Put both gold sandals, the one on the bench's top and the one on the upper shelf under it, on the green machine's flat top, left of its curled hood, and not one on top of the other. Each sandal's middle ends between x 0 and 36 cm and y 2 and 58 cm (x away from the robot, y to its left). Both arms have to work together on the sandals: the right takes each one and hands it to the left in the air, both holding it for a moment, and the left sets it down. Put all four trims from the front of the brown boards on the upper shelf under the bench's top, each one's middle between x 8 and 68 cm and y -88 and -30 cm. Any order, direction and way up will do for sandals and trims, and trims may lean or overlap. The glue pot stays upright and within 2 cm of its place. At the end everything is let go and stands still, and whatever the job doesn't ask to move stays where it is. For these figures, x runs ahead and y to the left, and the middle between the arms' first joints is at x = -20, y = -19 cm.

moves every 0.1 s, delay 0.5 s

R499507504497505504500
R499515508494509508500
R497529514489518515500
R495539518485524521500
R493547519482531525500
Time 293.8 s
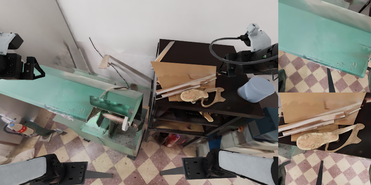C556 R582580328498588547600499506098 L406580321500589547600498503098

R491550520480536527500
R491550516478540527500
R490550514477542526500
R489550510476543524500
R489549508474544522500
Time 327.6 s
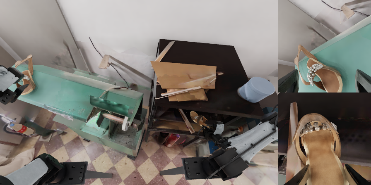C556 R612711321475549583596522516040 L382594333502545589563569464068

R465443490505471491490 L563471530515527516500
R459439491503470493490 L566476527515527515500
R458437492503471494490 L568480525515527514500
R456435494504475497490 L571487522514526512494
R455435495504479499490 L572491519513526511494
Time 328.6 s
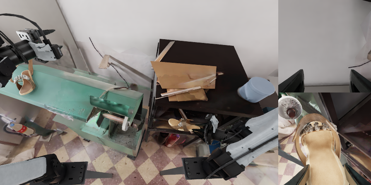C556 R572666305424551541560531573040 L427571360552518584504597476052

R467428536506505516490 L571521499508522506500
R474430544506507516490 L570524495508521506500
R476429546504508517490 L569527492507521505500
R478433547502509518490 L566530489506520505500
R479437547501509518490 L565533486505519504500
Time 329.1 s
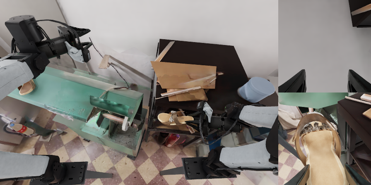C556 R555641310420550533546516587040 L456576365574515566488599490051

R482443547501511517490 L561534483505518504500
R484449547501512516490 L558534481504518504500
R489463539498511514490 L547528484503515503500
R494471532497510512490 L537520487504512502500
R498480520497507508490 L523509491504508501500
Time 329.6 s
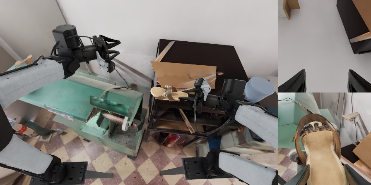C556 R545614334419529550552499585040 L485590363588517544480598502051

R500484511499504505490 L514502493503505500500
R501487505501502503490 L509499495502504500500
R500486504502501501490 L509499495501503499500
R500488503 L509499495501503499500
R500487503503500501490 L508501495
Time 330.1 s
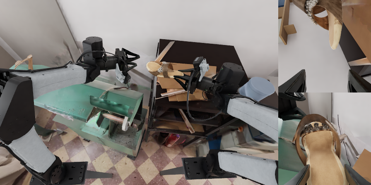C556 R541604347421518559561505579040 L499600359593520531477597507051

R500489502503500501490 L507502496
R500492500 L504501498
R500494500 L502500499
R500495500
R500496499
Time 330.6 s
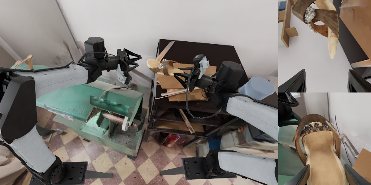C556 R541603348422518561562507578040 L500600358593519530477597509051

R500497499
R500497499
R500498499
hold
hold
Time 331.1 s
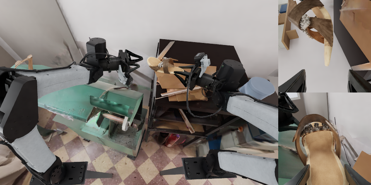C556 R541601348422517561562507578040 L501600358594519529478597509051

hold
hold
L509501505
L519502509
L526504511500500500491
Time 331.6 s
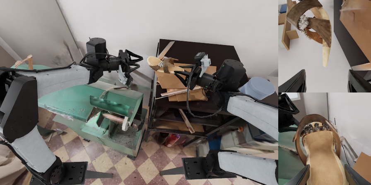C556 R541600348422516561562506578039 L501600358594519529478597509051

L527507512499498501491
L524506513500497501489
L522506513500496501493
L512505510499496501500
L504504508499496501500
L498502507499496501500
L498502506500497501500
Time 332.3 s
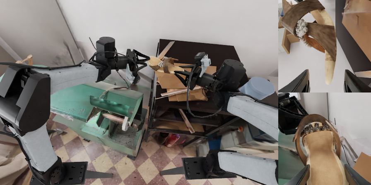C556 R541600348422516561562506578039 L512601360595518525479597510039

L497503505500497501500
L497503505499497501500
L498503504499497501464
L498503503499498501464
L499501502500499500487
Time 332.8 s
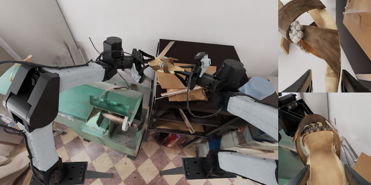C556 R541600348422516561562506578039 L515601362595518526479597510036

R500503500 L499500501500500500494
R500503500 L499500501500500500494
R500503500 L499500501500500500494
R500503500
R500503500
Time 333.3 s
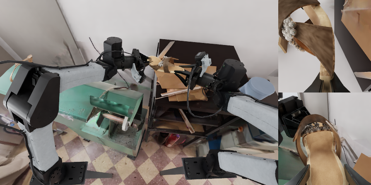C556 R541600348422515561562506578039 L515602363594519528477597509007

R500502500
R500502500
R500502500
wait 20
R500501500500500499531
R500501500500500500532
R500500500500500500521
L500502499
L499502499
L499502499
R509498493 L500502499
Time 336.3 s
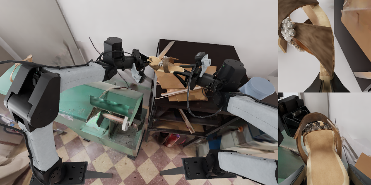C556 R541600348422516560562505578069 L515602363594519528478597508007

R518496486 L500502498
R530492484501501498500 L500502498
R536484486504500493500 L499502499
R532480504508500486495 L490495502501497500494
R526470522515499480495 L480489506502495499494
R525472533517498475492 L462475511504490498494
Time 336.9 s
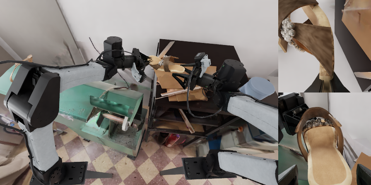C556 R543601347423517561563507577069 L515602363594519528478597509007

R528485536512499473495 L444460517506486496494
R532495535509498471493 L430445519509482495494
R533498534509497470495 L424441518509480494494
R533504530507494470493 L420449513507478495494
R533509526504492470495 L418457510506478495494
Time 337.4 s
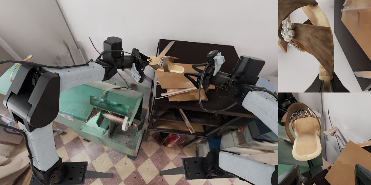C556 R555598349428529563565500576062 L512603364593520530477597508007

R532514522502489472494 L416466505504476495494
R532518520501486474500 L414470501503476495494
R531522515499484477500 L413477495502475495494
R529525511497482479500 L411481491502474495494
R527527507496480482500 L412491485500473495494
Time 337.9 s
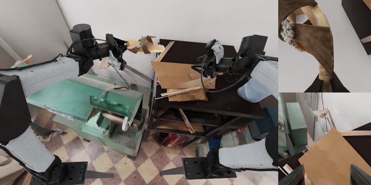C556 R567602361438556555556482581051 L479581371583508555480597516007

R526528505496479484500 L412499481499472495494
R525530501495478487500 L415509475497472494494
R524531497494478490500 L417516472496472494494
R522532495493478493500 L421526468495472493494
R521533493493477495500 L425531465494472493494
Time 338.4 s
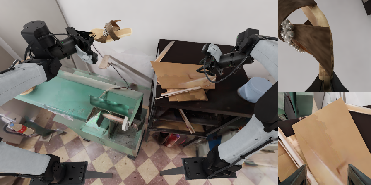C556 R575613364444575536536483592048 L448574369564503577479597514007

R517535493495480497500 L431540462493472492494
R515538495497483498500 L435545459492472491494
R511534496498489499500 L442551456491473490494
R509530498500493499500 L447555454491474490494
R507517500501497500500 L456556454492476490494
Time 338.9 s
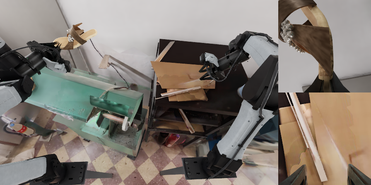C556 R582628360446584506508499600048 L415582357534505594481598501006

R504509497 L462558456492477490494
R503506496 L473557466494482492494
R503505496 L480555476495486494494
R503505496 L488549486496491495494
R503505497 L492545490496494494494
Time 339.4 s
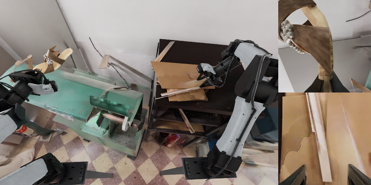C556 R585641360449586495493501600048 L393603339502516599494599484006

R502504497 L495535493497495495494
R500503498 L496531494497496495494
L497522493497496496494
L497515493497496496494
L497508494499496497516
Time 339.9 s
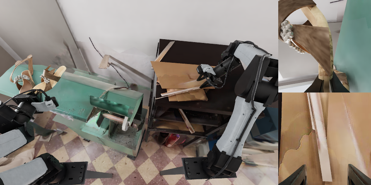C556 R586641359448586495493501600048 L386621331490520598500598480006

L497506494499496498516
L497508494498496497512
L497508494498496497500
L497506495499496498500
L498504496499497498500
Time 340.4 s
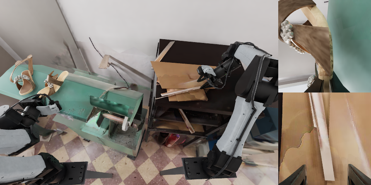C556 R586642359448585494493502600048 L386627331490521597501598479009

L500501488
L502498479
L505492472500500499500
L509486472501503499500
L510473483500502491513
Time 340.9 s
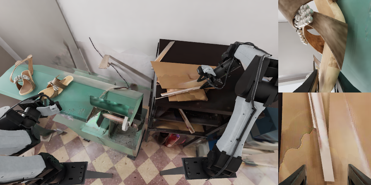C556 R586642359447585495493502600048 L386629330487522597504597478021

L511463495498501483513
L506444506498498475521
L500428513499494471515
L500429513498492468521
L502434512497491466514
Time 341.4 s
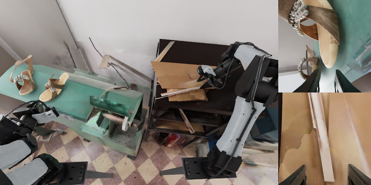C556 R586642359447585495493502600048 L386631318483532593516594471027

L502446511498492472513
L503457511499494478507
L504472509501498487500
L504480507502500494500
L505485506503502498500
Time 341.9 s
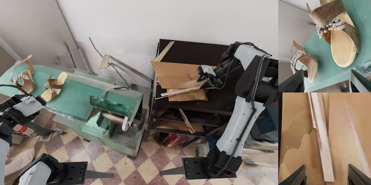C556 R586642359447585495493502600048 L387611318492549587558574465061

L505486506503503500500
L505486506503504501500
L505486506503504502500
L505488504503504501500
L505493503502503500500
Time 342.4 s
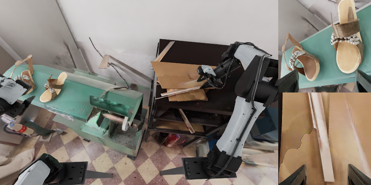C556 R586642359447585495493502600048 L387605319495554584575558467068

L504496502
L502498501
hold
hold
hold
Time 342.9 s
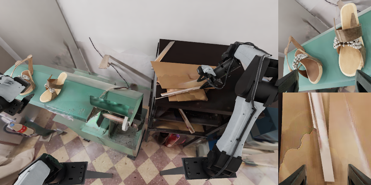C556 R586642359447585495493502600048 L387602321496552586574559467068

hold
R500509500500501503500
R500518500500502506500
R500521501501502506500
R500518502501501505500
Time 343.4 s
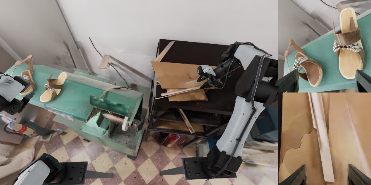C556 R585642359447585494493502600048 L388601321498551586573559467068

R498513503502500503500
R498511504503500502500
R499508503
R499505502
R499505501
R500505501
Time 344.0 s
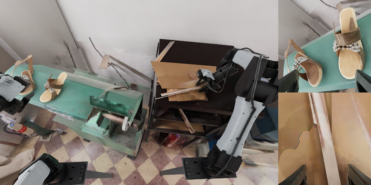C556 R586649358443582494496504600048 L388601321498551586573559467068

R500505501
R500505501
R500505501
R501505500
R502505499
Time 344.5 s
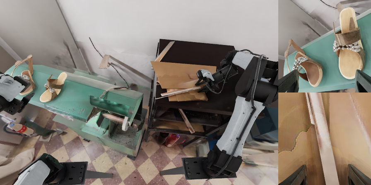C556 R585650358440580496497503600048 L388601321498551586573559467068

R502504499
R502501499499499498460
R501498499499499498460
R502498498498499498474
R503498498499499498486
R503498499499499498487
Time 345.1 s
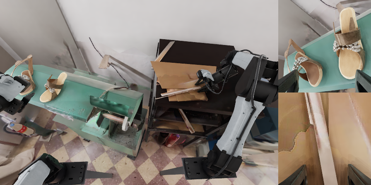C556 R585650358440580497496502600048 L388601321498551586573559467068

R503498499499499498487
R502498499
R502498500
R503498501
R502498502
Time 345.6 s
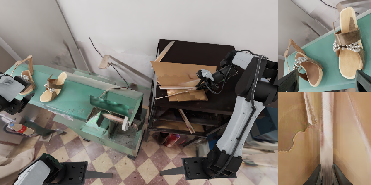C556 R585650359440580497496501600014 L388601321498551586573559467068

R502498502
R501498502
R500498502
R500498502
R500498502
hold
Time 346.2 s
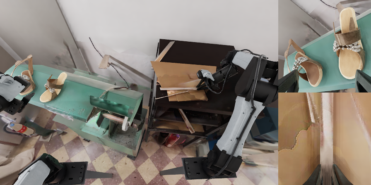C556 R586650358441581495496503600014 L388601321498551586573559467068

hold
hold
hold
R499487502499502501490
R499475503498502503490
R499465499496504503490
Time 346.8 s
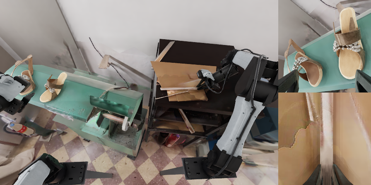C556 R586650359442581496495502600014 L388601321498551586573559467068

R500463493495505504490
R498476468494506502490
R499486449494506499490
R500493428493508497490
R503496421494508495490
R506510420494510494490
R508522422494512493490
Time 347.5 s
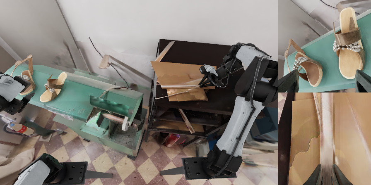C556 R585641354439579489496511599014 L388601321498551586573559467068

R513539429496516493490
R517548436497519493490
R522556448499525494490
R524561457501529495490
R526563468503534497490
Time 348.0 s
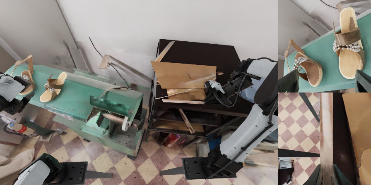C556 R587647321442581490510519598014 L388601321498551586573559467068

R524567474503537500490
R522564484504539503490
R522559493506540505490
R523553505507542506490
R525549514507543507490
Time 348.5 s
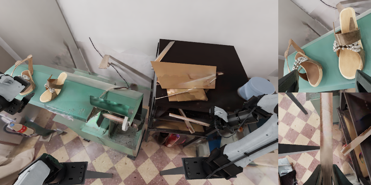C556 R600671305453587513542510590014 L388601321498551586573559467068

R527544524508544510490
R534541531508546510490
R538537537509547511490
R536535538509547513490
R525529534507539514490
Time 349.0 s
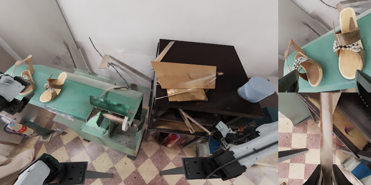C556 R617701304473587541581497559014 L388601321498551586573559467068

R516525529505533514490
R510520522502523511490
R506518519500516508490
R502515513499510506490
R501513510500506504490
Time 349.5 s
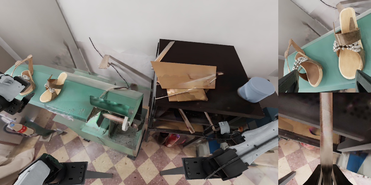C556 R635719318500580560599492510014 L388601321498551586573559467068

R500507505500504502490
R498503502500503502490
R498499502
R498498502
R498498502
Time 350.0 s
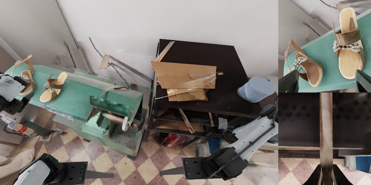C556 R638728325505580560600500492014 L388601321498551586573559467068

R498498502
R498498501
R498498501
R498498500
R498498500
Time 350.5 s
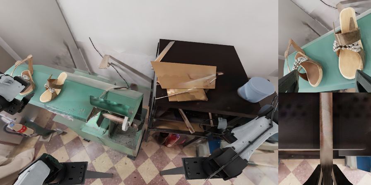C556 R638729325506581559599500490014 L388601321498551586573559467068

R498499499
hold
hold
R501498501
R501498501
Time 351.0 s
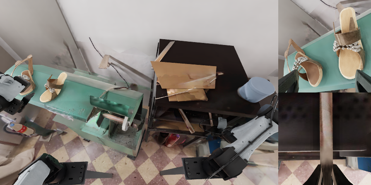C556 R638729326506580559599501489014 L388601321498551586573559467068

R501498501
R501498501
R502498502
R502498502
R502498501
R502498502
R502498502
R502498501
R502498502
R502499501
R502499501501500500516
R502499501501500500516
R502499501501500499513
R503499501
R502500500
hold
R501491493
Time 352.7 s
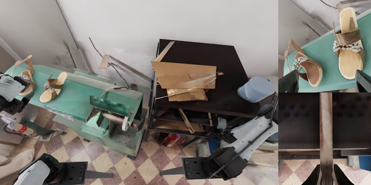C556 R637729325505580560599502489028 L388601321498551586573559467068

R499483485
R490472477500494500500
R486465473502488499500
R472456468504477499500
R462449464506470497500
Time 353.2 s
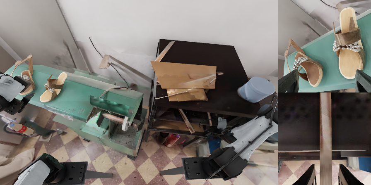C556 R637728325505580560599502489028 L388601321498551586573559467068

R457441467509464494500
R456436472511461492500
R456433481511459490500
R459430488511459489500
R460430496509459489500
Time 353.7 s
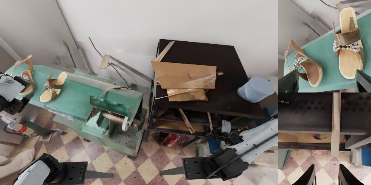C556 R630714313493580559600508502028 L388601321498551586573559467068

R461431500507460489500
R459434507505459490500
R459436509503459492500
R461440517501460492500
R468442525501460491500
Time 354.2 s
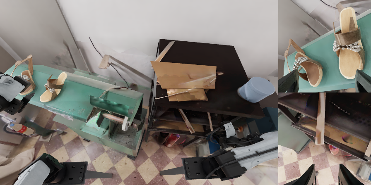C556 R611684303465575556589508546028 L388601321498551586573559467068

R469450538500461491500
R469458547499462492500
R469470557498465492500
R469480562496467493500
R470492563495470493500
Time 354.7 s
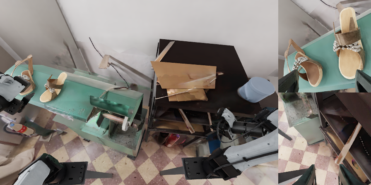C556 R592653309443576532552502586028 L388601321498551586573559467068

R472498564495473492500
R474508554497477492500
R476515544498480493500
R481525522497485495500
R486531509497490497500
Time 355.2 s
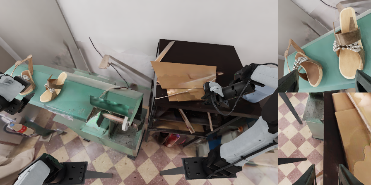C556 R576635338442582500498499600028 L388601321498551586573559467068

R493526500497494498500
R498519498497496499500
R499516495496497499500
R500516495496497499500
R500516495496497499500
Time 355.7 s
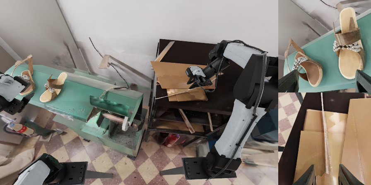C556 R566639353448585490478498597028 L388601321498551586573559467068

R499515495496497499500
R499513495496498499500
R499508496497499499500
R500504497
R500502498
